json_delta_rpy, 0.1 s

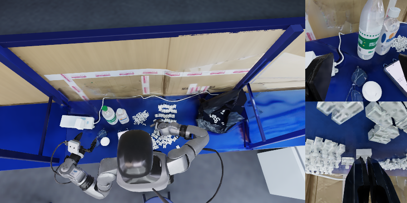R 268 -77 22, 53 24 -82, -38 92 2, 4. L 163 281 181, 89 -36 -29, -37 -93 4, 80. Camera -34 -40 1026, 40 -2 -91, -7 -100 0

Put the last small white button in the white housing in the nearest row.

{"right": {"position": {"x": -0.2, "y": -2.1, "z": 0.3}, "grip": 0.00}}
